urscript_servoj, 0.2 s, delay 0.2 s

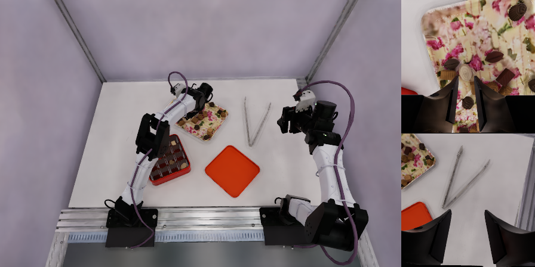R joints -13 63 52 -23 -23 -14, 330 -314 219, 83 23 -51, 26 -97 0, 61. L joints -32 140 122 -59 -39 -71, 480 98 59, 48 43 -76, 68 -73 2, 29. Camera -158 17 966, 50 1 -87, -1 -100 -2
servoj([-0.2234, 1.0911, 0.9022, -0.4095, -0.4094, -0.2521]) # right
rq_move(93) # right
servoj([-0.5650, 2.4385, 2.1363, -1.0284, -0.6739, -1.2396]) # left
rq_move(177) # left

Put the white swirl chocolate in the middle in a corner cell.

rq_move(96) # right
servoj([-0.5662, 2.4670, 2.1348, -1.0158, -0.6749, -1.2423]) # left
rq_move(178) # left
